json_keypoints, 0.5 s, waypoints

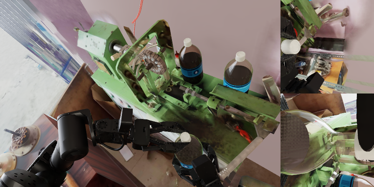R 377 20 229, 51 73 -46, 82 -58 -1, 86. L 368 -4 383, 43 -81 -39, -88 -47 0, 29. Camera 210 -136 961, 34 49 -80, 49 -82 -30
{"right": {"points": [315.7, -67.4, 283.8, 333.4, 50.7, 229.5, 420.0, -10.4, 228.1]}, "left": {"points": [315.6, 93.8, 429.0, 345.7, -15.6, 382.8, 389.5, 7.6, 382.9]}}

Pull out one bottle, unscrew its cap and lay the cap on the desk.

{"right": {"points": [316.5, -66.1, 290.9, 351.6, 41.0, 238.4, 405.0, 3.5, 238.2]}, "left": {"points": [315.1, 94.2, 453.6, 359.2, -7.8, 407.1, 376.7, 1.8, 407.1]}}
